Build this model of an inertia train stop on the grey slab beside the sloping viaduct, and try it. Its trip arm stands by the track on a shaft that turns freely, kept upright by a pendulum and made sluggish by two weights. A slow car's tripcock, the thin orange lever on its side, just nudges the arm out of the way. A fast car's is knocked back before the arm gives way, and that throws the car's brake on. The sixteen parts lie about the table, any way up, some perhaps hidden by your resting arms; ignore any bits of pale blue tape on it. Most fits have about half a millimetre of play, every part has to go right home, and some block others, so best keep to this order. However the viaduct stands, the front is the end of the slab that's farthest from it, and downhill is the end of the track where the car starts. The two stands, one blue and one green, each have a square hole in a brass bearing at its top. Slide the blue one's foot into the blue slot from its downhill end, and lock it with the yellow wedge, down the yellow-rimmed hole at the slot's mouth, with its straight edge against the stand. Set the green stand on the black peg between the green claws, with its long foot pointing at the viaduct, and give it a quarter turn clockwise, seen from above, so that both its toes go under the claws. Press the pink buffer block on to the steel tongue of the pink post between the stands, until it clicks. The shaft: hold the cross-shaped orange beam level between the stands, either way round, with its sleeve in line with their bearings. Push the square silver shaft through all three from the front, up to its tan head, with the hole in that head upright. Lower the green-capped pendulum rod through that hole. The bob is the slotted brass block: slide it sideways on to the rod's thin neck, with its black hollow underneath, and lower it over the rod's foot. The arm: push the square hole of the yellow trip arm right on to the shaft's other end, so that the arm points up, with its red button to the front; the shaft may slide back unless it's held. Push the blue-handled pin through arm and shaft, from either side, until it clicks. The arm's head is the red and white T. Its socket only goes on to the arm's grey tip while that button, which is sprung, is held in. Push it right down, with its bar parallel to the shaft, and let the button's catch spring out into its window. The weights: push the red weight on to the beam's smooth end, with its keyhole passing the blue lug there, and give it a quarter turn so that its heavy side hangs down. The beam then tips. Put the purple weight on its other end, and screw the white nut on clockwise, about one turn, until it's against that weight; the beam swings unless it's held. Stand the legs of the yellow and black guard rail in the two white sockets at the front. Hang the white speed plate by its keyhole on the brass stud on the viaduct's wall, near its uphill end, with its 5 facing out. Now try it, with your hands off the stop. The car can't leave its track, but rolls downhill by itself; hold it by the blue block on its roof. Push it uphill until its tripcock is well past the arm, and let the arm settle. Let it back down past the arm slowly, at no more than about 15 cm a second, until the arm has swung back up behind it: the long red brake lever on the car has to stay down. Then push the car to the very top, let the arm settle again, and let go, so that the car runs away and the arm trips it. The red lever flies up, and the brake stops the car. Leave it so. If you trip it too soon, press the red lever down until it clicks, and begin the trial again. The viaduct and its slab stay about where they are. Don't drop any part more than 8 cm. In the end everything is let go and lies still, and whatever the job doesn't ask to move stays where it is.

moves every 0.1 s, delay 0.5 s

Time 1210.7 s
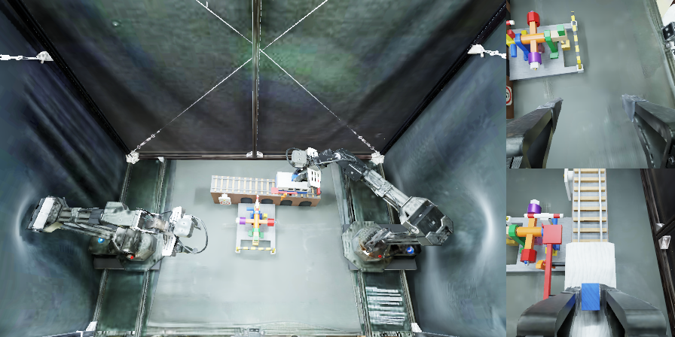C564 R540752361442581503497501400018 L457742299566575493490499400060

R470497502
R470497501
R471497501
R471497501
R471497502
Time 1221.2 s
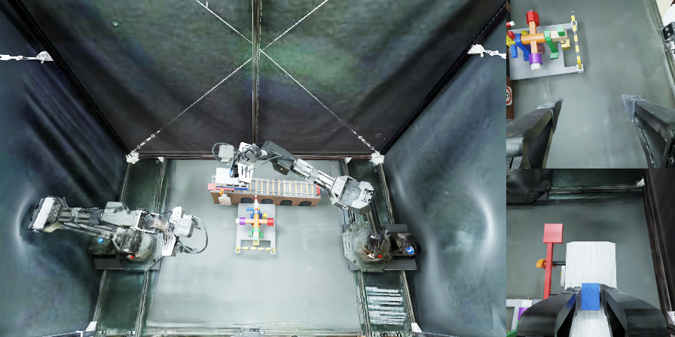C564 R481747362443582501498500400018 L457742299566575493490499401060

R495499500
R495499500
R495500499
R495499500
R494499500
R495499501
R495499500
R494499500
R494499500
R495499500
R495499499
R495499500
R495499500
R495499500
R494499499
R495499500
R495500500
R495499500
R497500500501501501514
R501500501501501501506
R501499501501501501529
R501496502501501501524
R500491502501501502514
R500491502
R500491502
R500491502
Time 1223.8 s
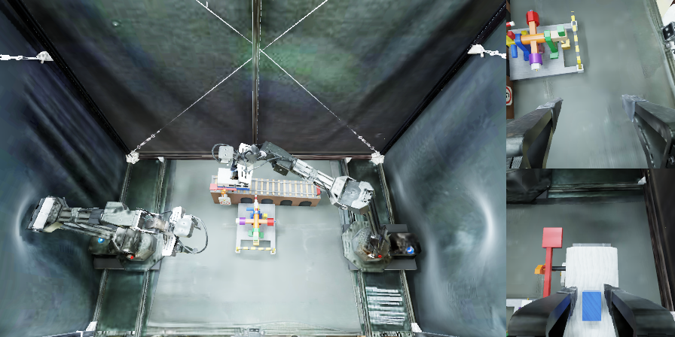C564 R480749362444583501498500400031 L457742299566575493490499401060

R500491502
R505484502
R510476502
R516470502
R518468502
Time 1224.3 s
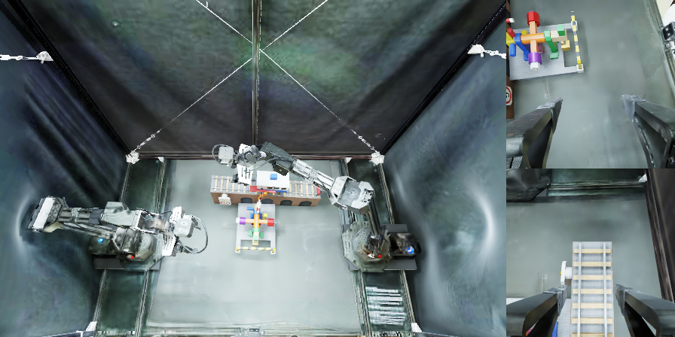C564 R481749362444583501498499400049 L457742299566575493490499401060

R519468503
R519469503
R513476503
R507484503
R503490503
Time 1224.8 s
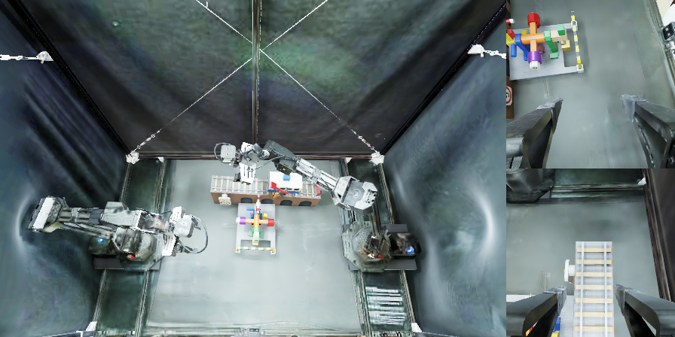C564 R483744361444583501499500400049 L457742299566575493490499401060

R502492503
R502493503
R501492503
R502493503
R502491503
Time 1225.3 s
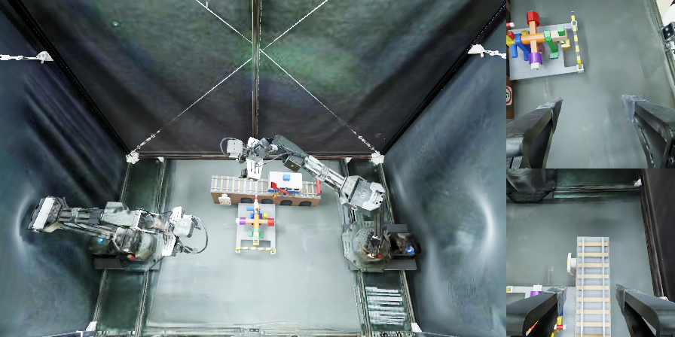C564 R489737361444583501498500400049 L457742299566575493490499401060

R501492503
R501492503
R502493503
R501493503
R501493503
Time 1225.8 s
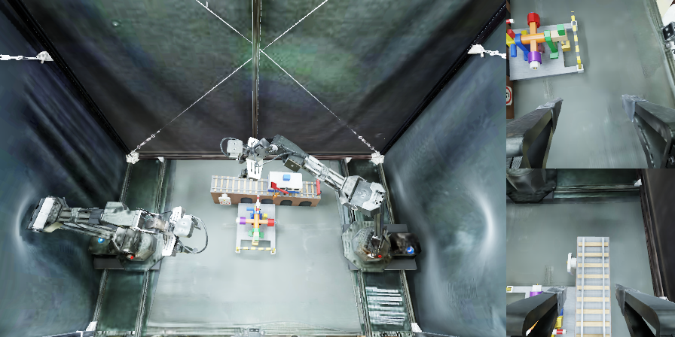C564 R489737361444583501498500400049 L457742299566575493490499401060

R501493503
R501493503
R501493503
R501493503
R501495502
R501497502
hold
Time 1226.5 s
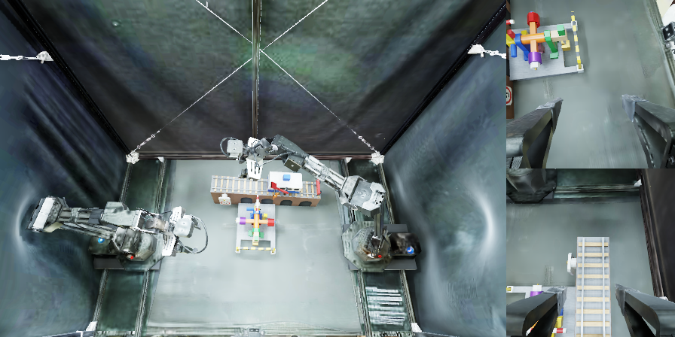C564 R489737361444583501498500400049 L457742299566575493490499401060

hold
hold
hold
hold
hold
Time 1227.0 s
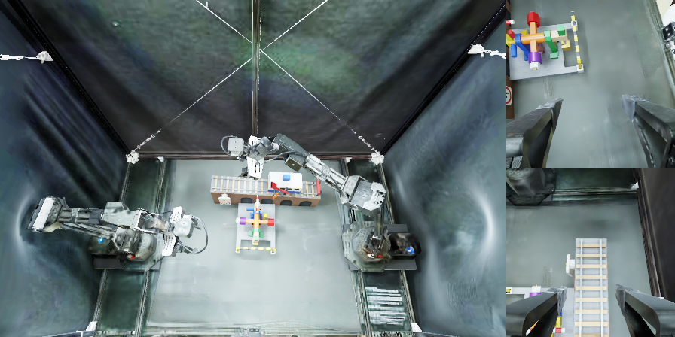C564 R489735362443582502498500400049 L457742299566575493490499401060

hold
hold
hold
hold
hold
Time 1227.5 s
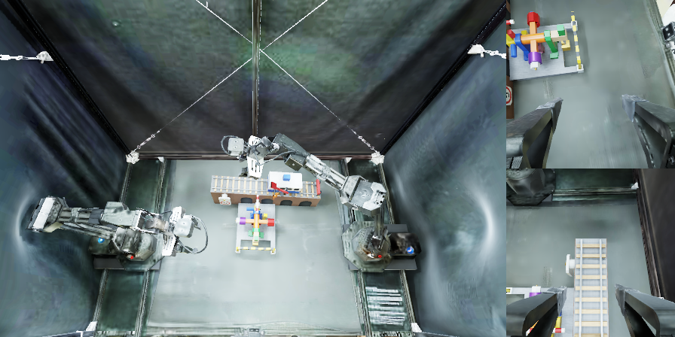C564 R489735362443582502498500400049 L457742299566575493490499401060

hold
hold
hold
hold
hold
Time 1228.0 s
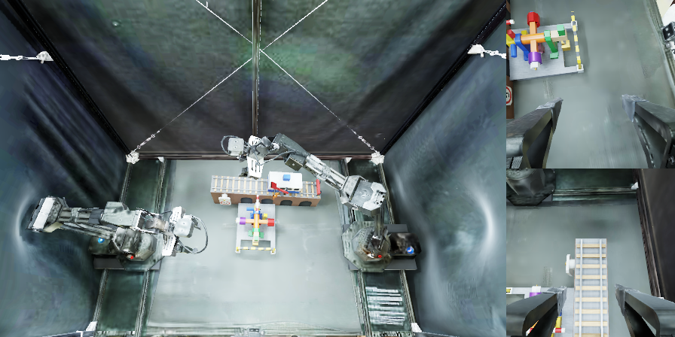C564 R489735362443582502498500400049 L457742299566575493490499401060

done
